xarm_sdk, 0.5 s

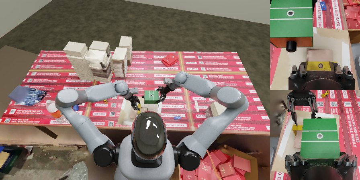R 476 -92 159, 1 52 -85, 100 0 1, 92. L 418 34 110, -1 -44 -90, -100 4 0, 61. Camera -154 36 1192, 56 3 -83, 3 -100 -2
right.set_servo_cartesian([476.5, -92.3, 159.1, 179.0, -31.5, 90.6])
right.set_gripper_position(777)
left.set_servo_cartesian([418.0, 33.6, 109.6, -179.8, -25.8, -92.2])
left.set_gripper_position(511)

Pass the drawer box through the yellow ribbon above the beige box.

right.set_servo_cartesian([426.2, -97.0, 107.7, 179.4, -31.8, 90.8])
right.set_gripper_position(435)
left.set_servo_cartesian([410.7, 36.9, 99.8, -180.0, -25.3, -92.1])
left.set_gripper_position(505)
